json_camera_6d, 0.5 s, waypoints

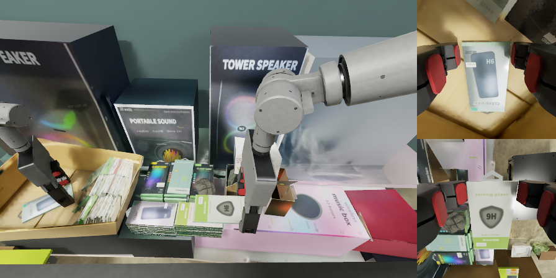R 121 238 625, -1 74 67, -6 67 -74, 82. L -660 244 840, -4 72 69, 53 60 -59, 106. Base. Camera 803, 2 -74 -67
{"right": {"position": [0.121, 0.238, 0.625], "rotation": [0.998, 0.049, -0.036, -0.060, 0.668, -0.742], "gripper": 0.082}, "left": {"position": [-0.660, 0.244, 0.840], "rotation": [0.845, -0.347, 0.406, 0.533, 0.602, -0.595], "gripper": 0.106}, "base": [0.000, 0.000, 0.000]}

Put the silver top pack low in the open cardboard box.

{"right": {"position": [0.121, 0.238, 0.625], "rotation": [0.998, 0.050, -0.037, -0.061, 0.669, -0.741], "gripper": 0.070}, "left": {"position": [-0.664, 0.238, 0.830], "rotation": [0.842, -0.342, 0.418, 0.531, 0.668, -0.522], "gripper": 0.106}, "base": [0.000, 0.000, 0.001]}
